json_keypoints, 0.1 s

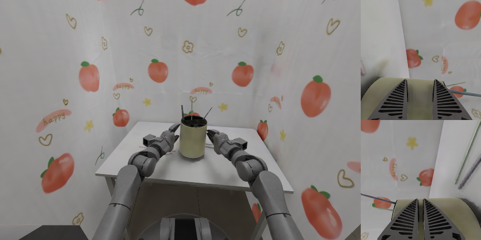R 450 -140 158, 95 27 -15, -14 -7 -99, 10. L 461 37 163, 92 -38 -14, 11 -9 99, 63. Base. Camera -241 25 594, 89 -1 -46, 0 -100 0
{"right": {"points": [336.2, -172.3, 176.7, 452.6, -139.3, 173.5, 448.4, -141.6, 143.4]}, "left": {"points": [351.3, 81.8, 179.4, 465.9, 33.0, 204.4, 456.6, 40.1, 121.9]}, "base": [0.0, 0.0, 0.000]}

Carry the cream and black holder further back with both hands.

{"right": {"points": [335.8, -168.5, 182.2, 451.6, -133.9, 180.2, 447.7, -135.8, 150.0]}, "left": {"points": [349.1, 76.5, 182.1, 463.1, 26.1, 208.3, 453.6, 32.8, 123.9]}}
